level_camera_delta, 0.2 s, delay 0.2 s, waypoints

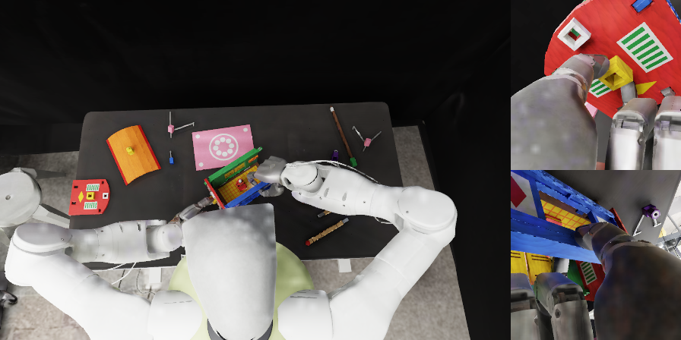R 21 1088 322, -26 96 -12, 56 5 -83, 16, tips -39 -81 196, -36 -103 195, -20 -74 103, 1 -77 96, 20 -84 87. L -127 1119 286, 84 -1 54, 1 100 0, 22, tips -44 78 198, -42 109 198, -20 74 102, 0 76 96, 18 82 86. Camera 1217, 1 94 33, 100 -1 0

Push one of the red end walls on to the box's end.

R500500499500500500484t500500500i500500500m500500500 L504500502501500499478t500500500i500500500m500500500
